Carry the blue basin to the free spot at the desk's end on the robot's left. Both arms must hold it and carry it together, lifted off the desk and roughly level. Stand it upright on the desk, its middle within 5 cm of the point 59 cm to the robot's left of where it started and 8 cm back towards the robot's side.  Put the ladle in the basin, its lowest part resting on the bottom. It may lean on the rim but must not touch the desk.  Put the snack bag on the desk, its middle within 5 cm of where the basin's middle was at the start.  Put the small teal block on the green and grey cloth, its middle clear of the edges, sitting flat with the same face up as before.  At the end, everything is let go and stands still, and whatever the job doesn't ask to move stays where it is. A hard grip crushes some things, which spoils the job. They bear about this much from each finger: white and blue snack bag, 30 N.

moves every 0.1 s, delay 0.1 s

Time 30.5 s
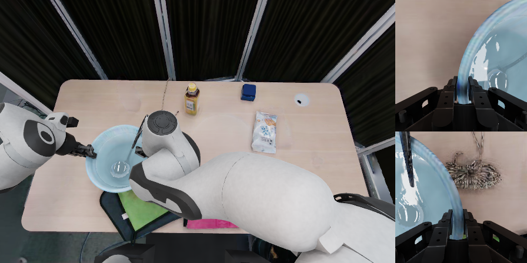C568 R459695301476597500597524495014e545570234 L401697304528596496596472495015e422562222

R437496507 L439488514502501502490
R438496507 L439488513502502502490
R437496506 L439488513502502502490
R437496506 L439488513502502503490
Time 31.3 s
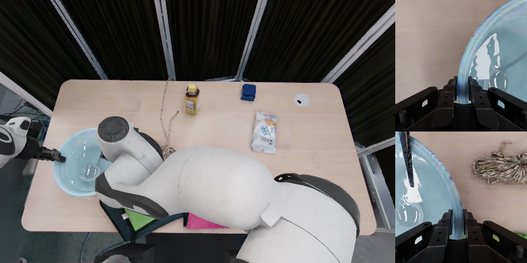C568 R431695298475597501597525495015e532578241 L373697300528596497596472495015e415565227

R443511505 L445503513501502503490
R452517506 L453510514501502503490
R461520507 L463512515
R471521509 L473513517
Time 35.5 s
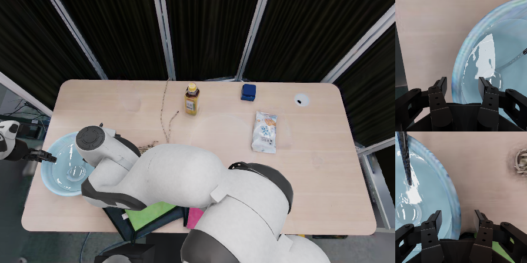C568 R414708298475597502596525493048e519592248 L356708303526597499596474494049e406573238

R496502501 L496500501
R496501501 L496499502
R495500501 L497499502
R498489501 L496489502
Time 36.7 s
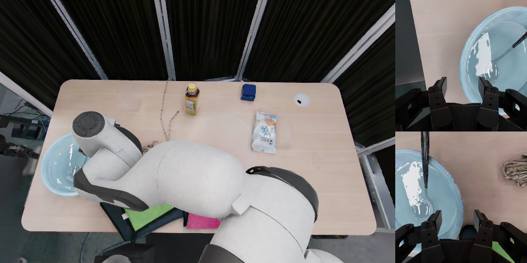C568 R418692302472596502596528490048e526584244 L349692302526596497596474491049e407569233

R558496500497515496500 L502452488
R558501500498516496536 L503456488
R556502502498516497536 L503461489
R555502503499517497533 L504473492
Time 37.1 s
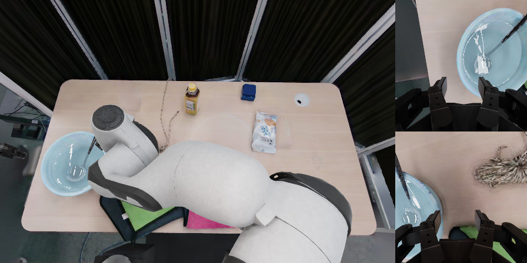C568 R432691304475597502594525477056e532578241 L347679299526597497596474491049e410566227

R555501505500517497525 L505485495
R555501505500517497516 L506493497
R554500505500517498507 L506497498
R554500505500517498500 L506498498
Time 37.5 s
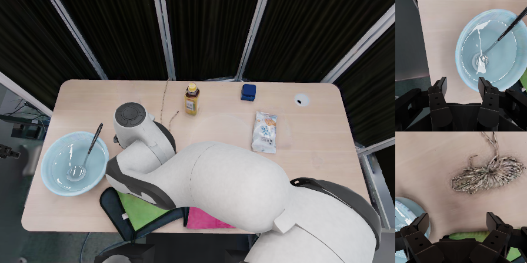C568 R446693308478597503590522463085e536575238 L347674298526597497596474491049e411565224

R554500506500517498500 L506498498
R554501505500517497500 L506498499
R553501505500517497500 L506498499
R552501505500517497500 L505498499
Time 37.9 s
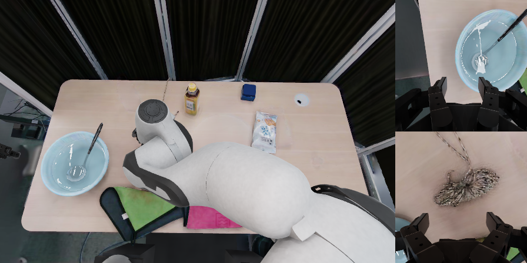C568 R460695312480598504584519450085e540573236 L347674298526597497596474493049e411565224

R552501505500517498500 L504498499
R552501505500517498500 L502499499
R552501505500517498500
R551501505499517498500
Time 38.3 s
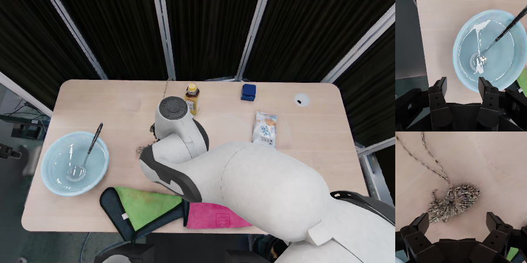C568 R474697315482598505576517438085e543571234 L349673297526596497596474494049e412564223

R550501505499516498500 L498501501
R550501505500516497500 L498502502
R550501505500517497500 L498501502
R550501504499517497500 L498501502
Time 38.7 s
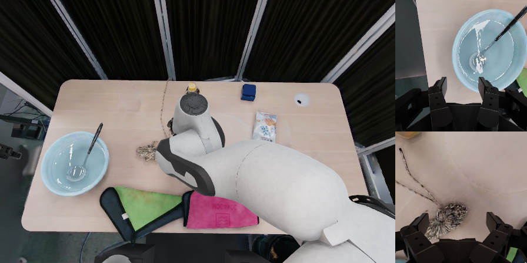C568 R488698319485599505567514427085e546570233 L349673297526596497596474494049e412564222

R549501505499517498500 L498501501
R549501505499517498500 L498501501
R549501505499517498500 L498501501
R549501504499516497500 L498502501
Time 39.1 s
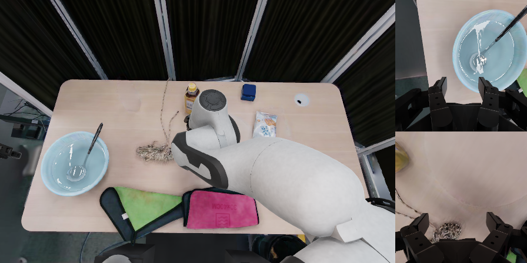C568 R501700323487599505557512419085e548570233 L349673297526597497596474493049e412564222

R548501504499516497500 L499502500
R548501503499516497500
R548501503498517497500
R548502504498517497500
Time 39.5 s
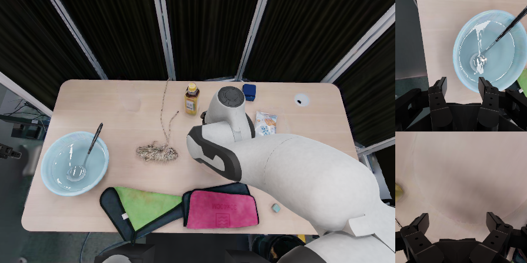C568 R516701327490599506543510410085e551570234 L349673297526597498596474493049e412564222

R548503504498516497500
R547504504497516497500
R547504505497516498500
R546505506496516498500
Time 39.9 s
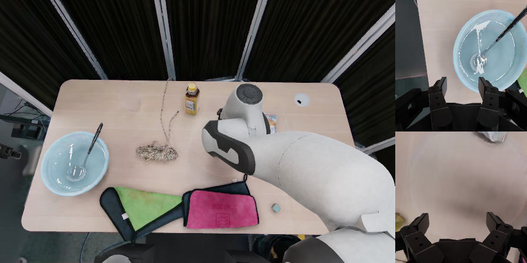C568 R530702330492599507529509405085e554570235 L349674297526597498596474494049e412564223

R546506508496516498500
R545506510496516498500
R545507511496516498500
R545507512496516497500
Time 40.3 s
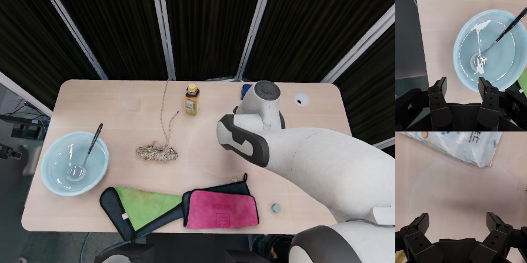C568 R544703332494600505515506401085e557571236 L349674297526597497596474494049e412564223

R545507512496516497500
R545507512497516497500
R544507512497515497500
R533506508497512498500
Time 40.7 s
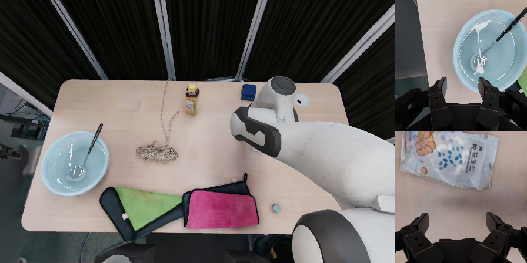C568 R558705336496600504500504400085e559573239 L349674297526597497596474494049e412564223

R529505507497511498500
R525504506497510498500
R523503505497509498500
R522503505497508498500
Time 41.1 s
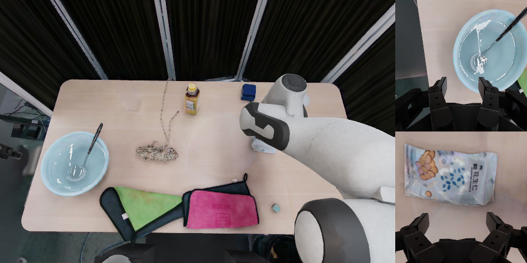C568 R566707338497600503490503400085e561575242 L349674297526597497596474494049e412564223

R519503504497507498500
R517503503497507498500
R514502502498506498500
R513502501498505498500
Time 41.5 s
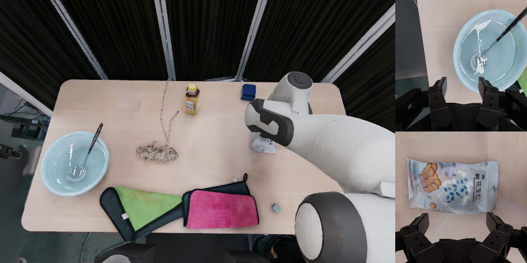C568 R571707340498600502485502401085e563576244 L349674297526597498596474494049e412564223

R513501501498505498500
R514501501498505498500
R512501500498505498500
R509501500498504498500
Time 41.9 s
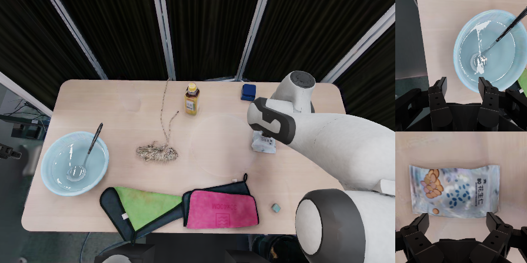C568 R574708341498600502482502402085e563577244 L349674297526597498596474494049e412564223

R506501499498503499500
R505501498498502499500
R504500498498502499500
R504500498498502499500
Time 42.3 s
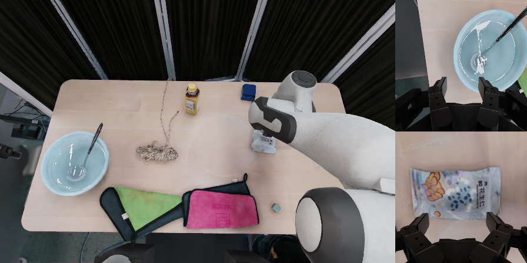C568 R575708341498600502481502402085e563578245 L349674297526597498596474494049e412564223

R503500498
R502500499
hold
hold
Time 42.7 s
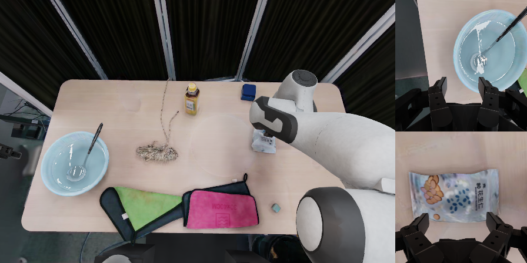C568 R576708341499600500479500402085e564578245 L349674297526597498596474493049e412564223

hold
hold
hold
hold
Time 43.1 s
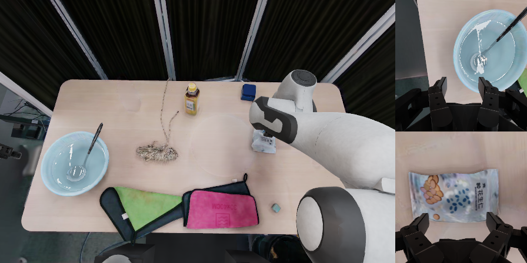C568 R576708341499600500479500402085e564578245 L349674297526597498596474493049e412564223

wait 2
R511503498
R521506497
R533510495
R541513494
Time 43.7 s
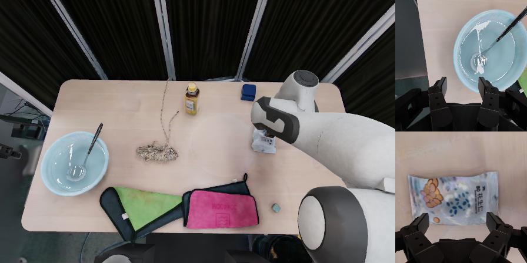C568 R578709340499600500478500402085e565578245 L349674297526597498596474493049e412564223

R544515494
R545517496
R538522498
R531526500
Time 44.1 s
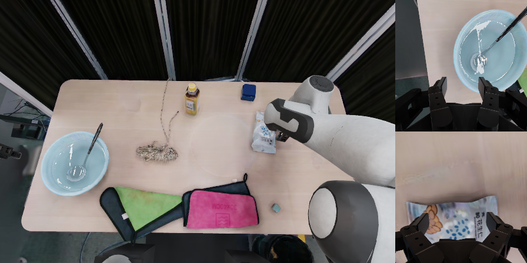C568 R591712337499600498477498403085e570580246 L349674297526597498596474493049e412564223

R521525502502498499500
R513524504502498499500
R507521505502498499500
R505518506503498499500
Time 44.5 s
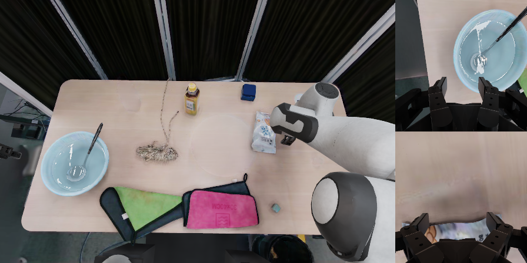C568 R597719336499600498477498403085e573583249 L349674297526597498596474493049e412564223

R505515505503498499500
R505513504503498499500
R505511504502498499500
R505510504502498499500
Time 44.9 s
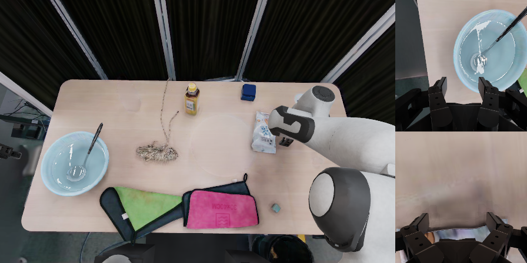C568 R597724336499600498477498403085e574586251 L349674297526597498596474493049e412564223

R506510504502498499500
R506510504503498499500
R506508504503498499500
R505505503503498499500
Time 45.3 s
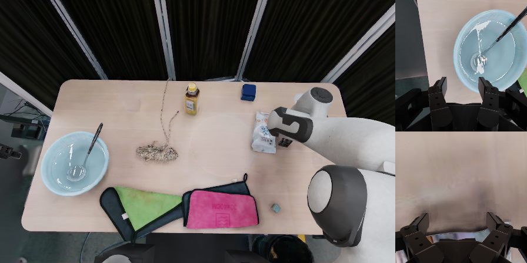C568 R597727336499600498477498403085e574587253 L349674297526597498596474493049e412564223

R505502503502498499500
R505501503502498499500
R505500503502498499500
R505501503502498499500
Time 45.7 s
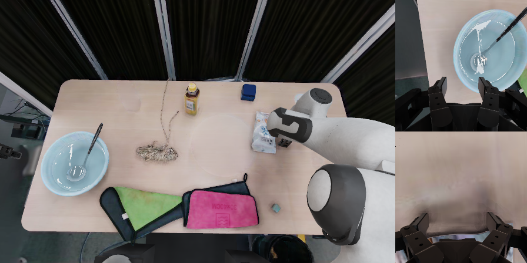C568 R597727336499600498478498403085e574588253 L349674297526597497596474493049e412564223

R504501502
R502501502
hold
R497500501
